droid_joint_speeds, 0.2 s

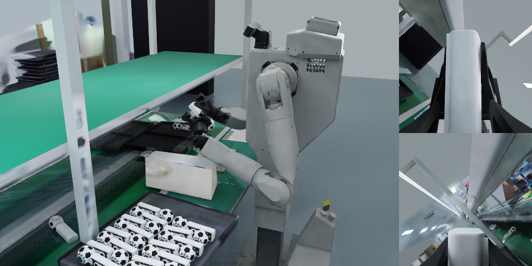R joints 5 -27 23 124 -80 -18 23, 432 14 386, 41 82 41, 71 0 -70, 29. L joints -17 17 -10 -125 66 34 35, 394 22 347, 36 -86 35, -71 -1 71, 48. Camera -271 1679 903, 35 -87 -34, -93 -37 0

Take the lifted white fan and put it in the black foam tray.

[0.09, -0.13, -0.18, 0.01, -0.12, -0.06, 0.14, 1.00, -0.05, 0.12, 0.19, 0.01, 0.12, 0.05, 0.16, 0.45]
